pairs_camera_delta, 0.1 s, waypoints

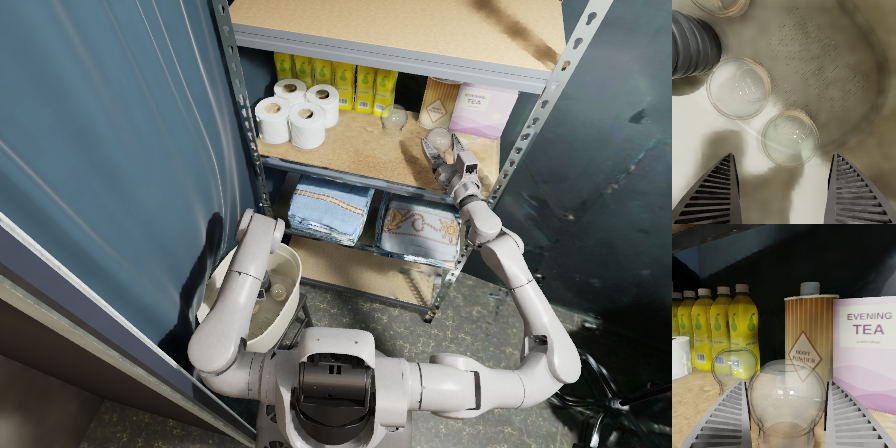R 304 -249 1186, -18 -79 59, 98 -14 11, 85. L -387 343 1491, -30 49 82, 27 87 -42, 105. Camera 1538, 1 -56 -83

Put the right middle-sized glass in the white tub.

R: position x=+1 y=-1 z=+0 rotation rx=+0.4 ry=+0.0 rz=+0.1 grip=-6 | L: position x=+2 y=-6 z=-1 rotation rx=+0.2 ry=+0.1 rz=+0.0 grip=+1
